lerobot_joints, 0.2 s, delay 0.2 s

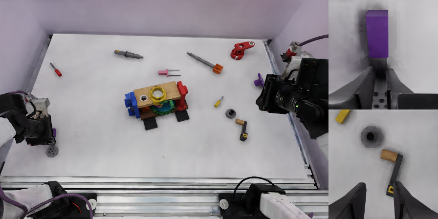R joints -3 61 61 -45 1 1, 285 -320 216, 70 -5 -71, -8 -100 0, 25. L joints 25 80 37 -29 4 13, 215 404 17, 30 7 -95, 20 -98 0, 11. Camera -2 3 704, 46 -3 -89, 0 -100 3
{"right_j1.pos": -3.1, "right_j2.pos": 60.8, "right_j3.pos": 60.7, "right_j4.pos": -45.0, "right_j5.pos": 0.6, "right_j6.pos": 1.3, "right_grip.pos": 29, "left_j1.pos": 25.3, "left_j2.pos": 80.2, "left_j3.pos": 37.3, "left_j4.pos": -29.3, "left_j5.pos": 3.9, "left_j6.pos": 13.4, "left_grip.pos": 13}

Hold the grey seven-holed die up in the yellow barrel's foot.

{"right_j1.pos": -3.1, "right_j2.pos": 60.8, "right_j3.pos": 60.7, "right_j4.pos": -45.0, "right_j5.pos": 0.6, "right_j6.pos": 1.3, "right_grip.pos": 29, "left_j1.pos": 25.3, "left_j2.pos": 75.2, "left_j3.pos": 44.1, "left_j4.pos": -40.7, "left_j5.pos": 3.9, "left_j6.pos": 13.4, "left_grip.pos": 0}
